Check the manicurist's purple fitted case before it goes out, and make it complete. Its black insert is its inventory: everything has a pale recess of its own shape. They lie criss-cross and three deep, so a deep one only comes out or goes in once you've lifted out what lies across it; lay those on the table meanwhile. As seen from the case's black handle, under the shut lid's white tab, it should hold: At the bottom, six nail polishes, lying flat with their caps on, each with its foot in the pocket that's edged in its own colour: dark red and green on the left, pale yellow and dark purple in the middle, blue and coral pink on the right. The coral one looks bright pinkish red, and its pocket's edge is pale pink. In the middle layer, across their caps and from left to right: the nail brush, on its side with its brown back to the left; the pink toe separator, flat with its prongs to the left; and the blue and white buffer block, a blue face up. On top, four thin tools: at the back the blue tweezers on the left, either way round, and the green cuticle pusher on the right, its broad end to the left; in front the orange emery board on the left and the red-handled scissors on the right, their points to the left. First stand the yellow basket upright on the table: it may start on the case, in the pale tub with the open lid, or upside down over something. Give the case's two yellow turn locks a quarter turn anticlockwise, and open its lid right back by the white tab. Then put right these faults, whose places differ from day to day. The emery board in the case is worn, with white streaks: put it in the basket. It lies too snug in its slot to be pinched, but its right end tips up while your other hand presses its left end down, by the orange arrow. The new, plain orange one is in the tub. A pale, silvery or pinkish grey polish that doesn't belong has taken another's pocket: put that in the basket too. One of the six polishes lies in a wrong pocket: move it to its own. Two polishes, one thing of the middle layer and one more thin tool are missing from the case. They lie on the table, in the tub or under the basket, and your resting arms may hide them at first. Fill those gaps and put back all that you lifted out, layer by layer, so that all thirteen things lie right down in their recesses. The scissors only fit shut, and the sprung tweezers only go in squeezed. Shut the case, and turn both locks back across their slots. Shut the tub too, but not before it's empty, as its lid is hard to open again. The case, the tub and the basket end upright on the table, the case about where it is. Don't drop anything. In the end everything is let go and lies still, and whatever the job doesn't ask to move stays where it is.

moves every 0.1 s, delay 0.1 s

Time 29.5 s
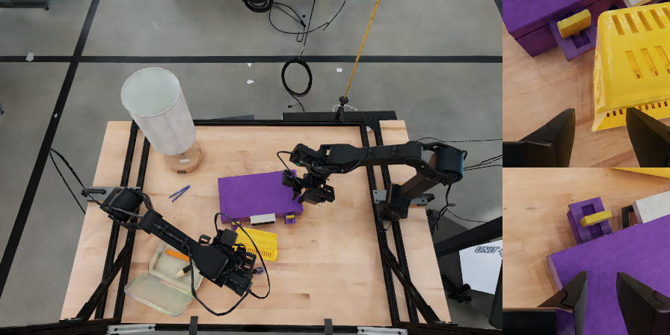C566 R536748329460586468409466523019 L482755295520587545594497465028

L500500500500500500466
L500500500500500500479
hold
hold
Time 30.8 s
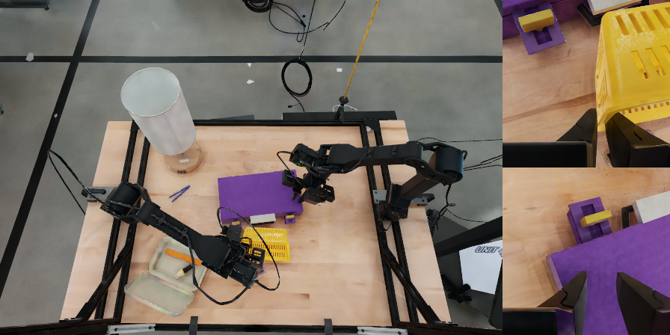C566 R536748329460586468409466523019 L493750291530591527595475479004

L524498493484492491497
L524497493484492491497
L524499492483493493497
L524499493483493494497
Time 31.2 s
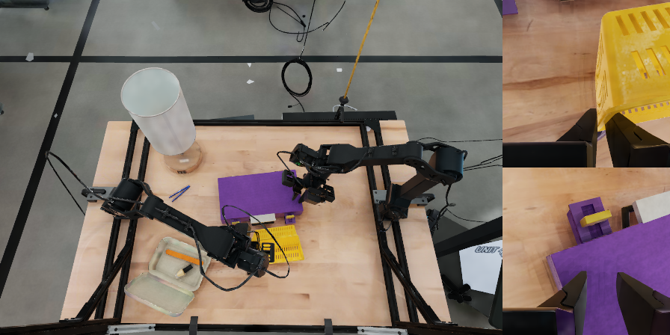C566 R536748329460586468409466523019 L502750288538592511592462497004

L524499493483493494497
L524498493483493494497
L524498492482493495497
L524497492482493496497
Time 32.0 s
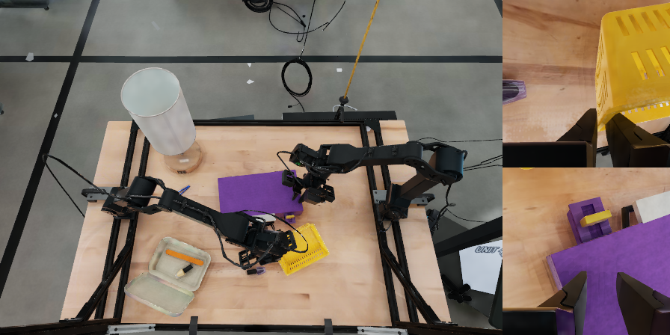C566 R536748329460586468409466523019 L522751281550583475584461538004

L524498492481495499497
L523498492481495499497
L524496492481495499497
L524497493481496500497
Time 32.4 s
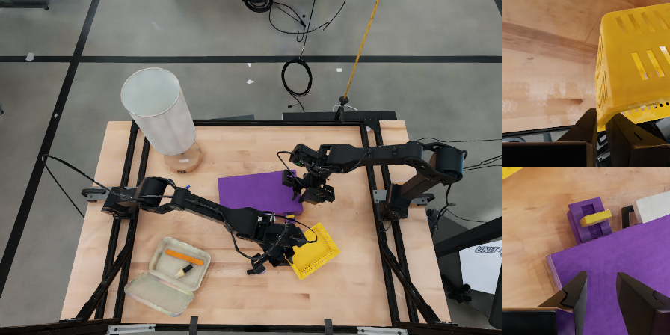C566 R536748329460586468409466523019 L531751278553575461580470552004

L522497493482497501497
L520498494484497501497
L514499495488497501497
L507503498494499500497
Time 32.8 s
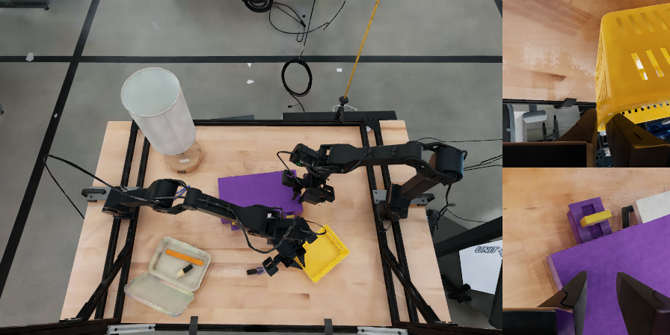C566 R536748329460586468409466523019 L539750275555566448577484562004

L503507500
L501509500
L500508500
L500506500
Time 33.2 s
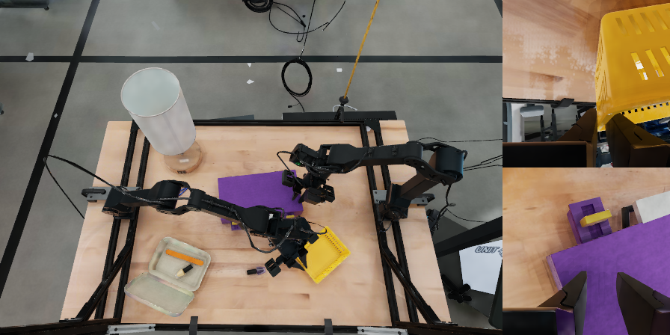C566 R536748329460586468409466523019 L539753275555565447577485562004

L500505500
L500505500
L500504499
L500504499
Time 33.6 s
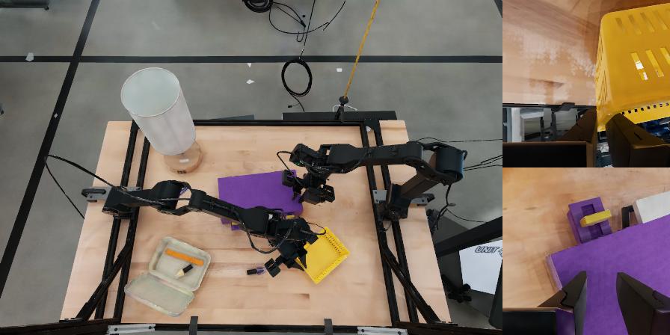C566 R536748329460586468409466523019 L539755275555565447577485562004

L500504500
L500503501
L500503501
hold
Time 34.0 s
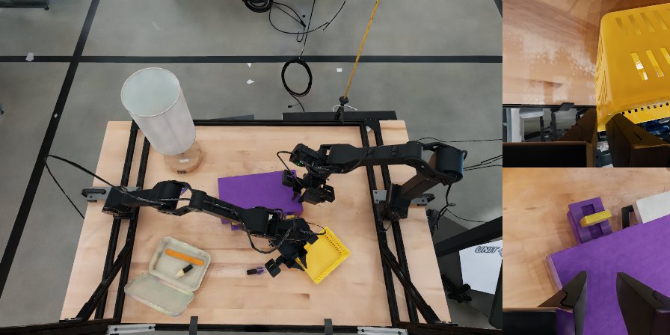C566 R536748329460586468409466523019 L539755275555564447577484562004

L499502500
hold
L499502500
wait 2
L500501500500500501520
L500502500500500500520
L500500500500500500516
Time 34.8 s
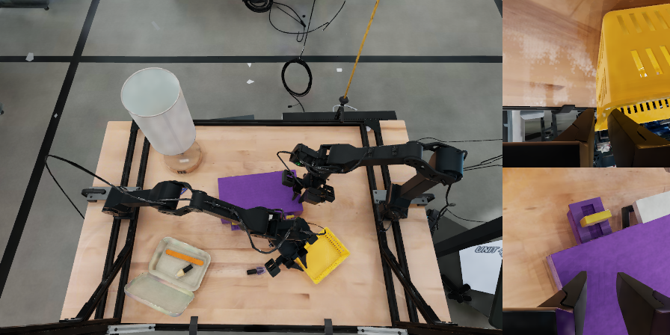C566 R536748329460586468409466523019 L539757275554566447578485561021

L501498500
L502496499
L501496500
L501497500
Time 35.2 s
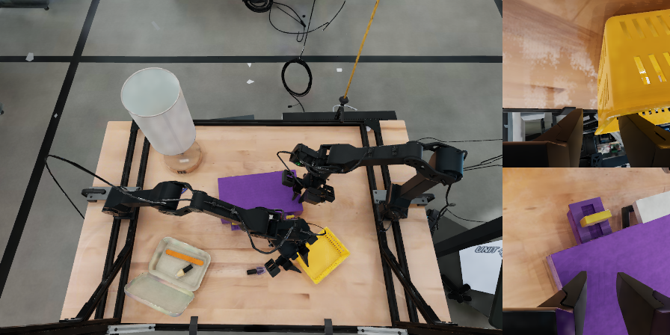C566 R536748329460586468409466523019 L539757275554565447578485561023

L494491506
L487483512
L476483514500500499510
L470486513500500499510
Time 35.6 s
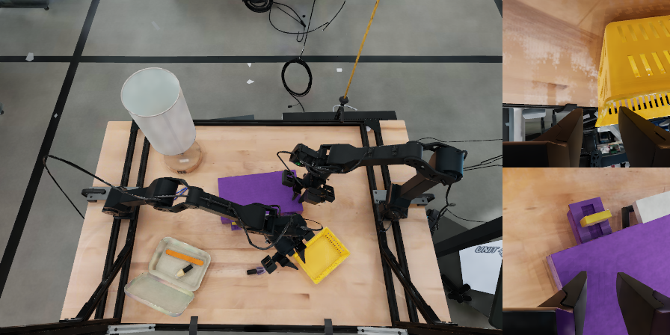C566 R536748329460586468409466523019 L534752279554565447577486562027

L467490512500500499506
L467493512500500499487
L466497513500500500486
L466499513500500500491
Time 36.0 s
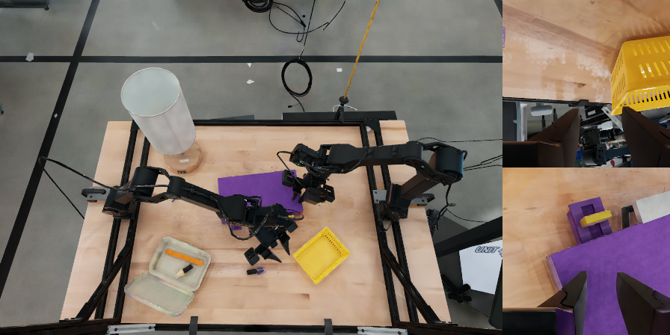C566 R536748329460586468409466523019 L520750284554565447577486562021

L479498508
R499501496504500495500 L479498507
R498501491507501491500 L473497510
R497500490508501490500 L466499512
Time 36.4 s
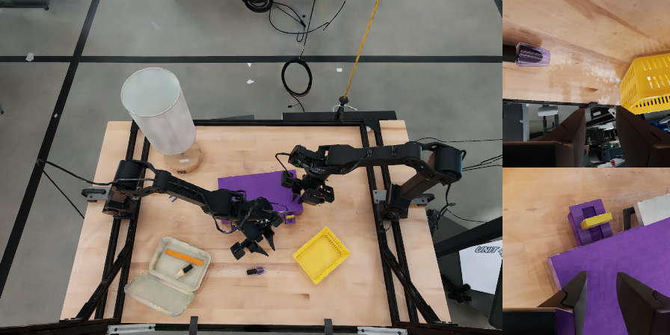C566 R536748328466590472407471521019 L509749288554565447577486562020

R498500494504501494500 L479499508
R498501494504501494500 L479498508
R497501493506501492500 L472498510
R497500491508501491500 L469499512
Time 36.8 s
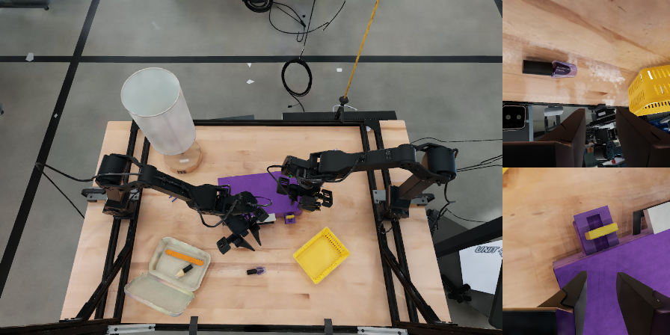C566 R535748325475595479404479520019 L498749292554565447577486562020

R498500495506501494500 L480499508
R498501493506501493500 L484498506
R497501491507501491500 L484497506
R497500490507501491500 L484498506
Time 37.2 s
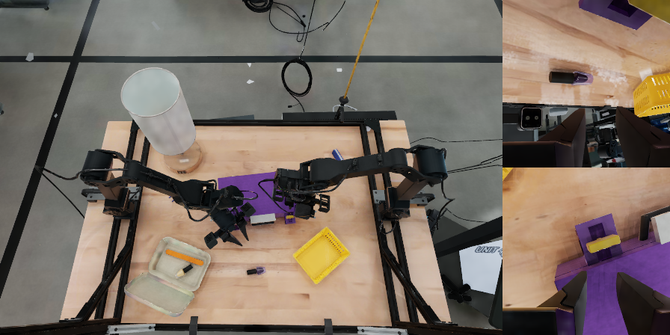C566 R534749321486598489403489519019 L490749295554565447577486562020

R499501496504501495500 L491498503
R498500497503500497500 L494498503
R499500496504500495500 L494498503
R498499495504501495500 L493498503
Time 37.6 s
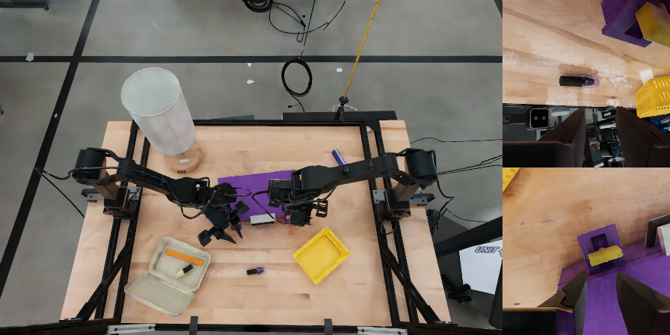C566 R533749319494600495402496519019 L486749296554565447577486562020

R498500496503501497500 L494498502
R498500497502501498500 L495498502
R499499497502500498500 L496498502
R499499498502500497500 L496498502
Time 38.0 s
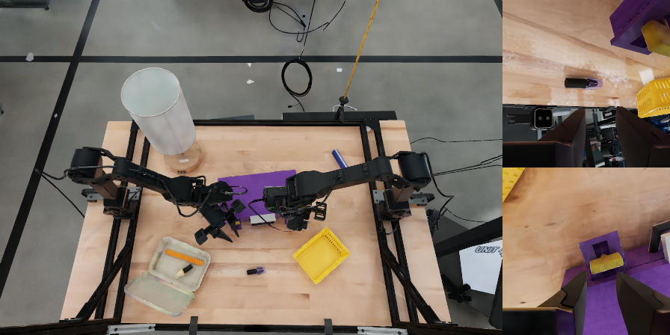C566 R533749318498600497402499520019 L484749297554565447577486562020

R498500498502500497500 L496499502
R498500498502501498500 L497498502
R499500499501524499500 L499498501
R499499500500548500500
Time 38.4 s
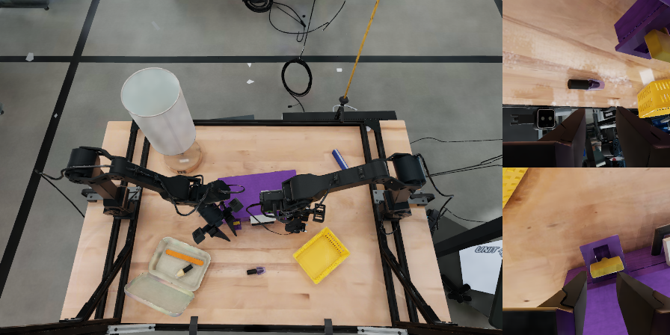C566 R533749317501600500408501539019 L483749298555565447577486562020

R500499500500560500500 L501498500
R500499500500559500500 L501498500
R499499500499559500500 L501498500
R499500500499559500500 L501498500
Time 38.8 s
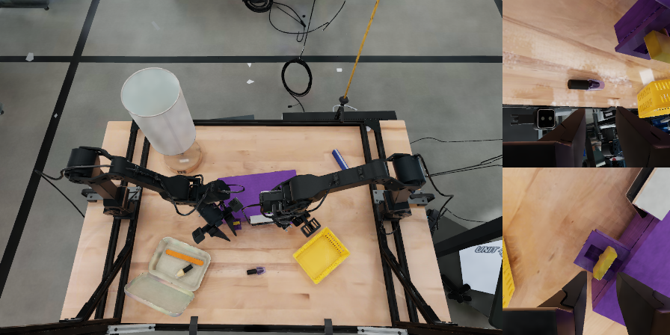C566 R532749317501600501458500591019 L483749298555565447577486562020

R499500500500535500500 L501498500
R499499500500512500500
hold
hold
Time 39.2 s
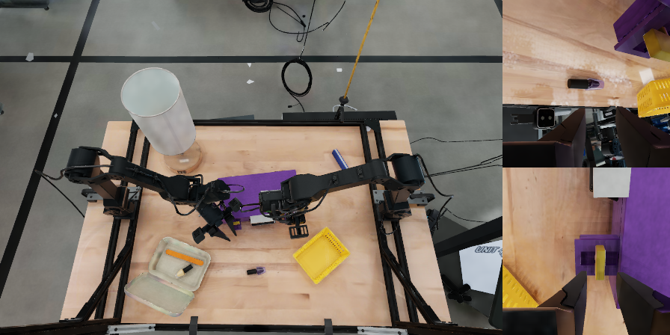C566 R532749317502600501488499599019 L483749298555565447577486562020

hold
hold
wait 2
R498502499500498501500
R496505499500497502500
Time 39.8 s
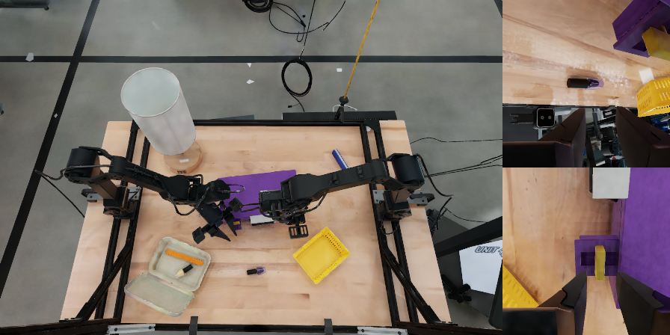C566 R531749317501600501488499599019 L483748298555564447577486562020

R497505499500497501500
R499505500
R500505500
R500505500
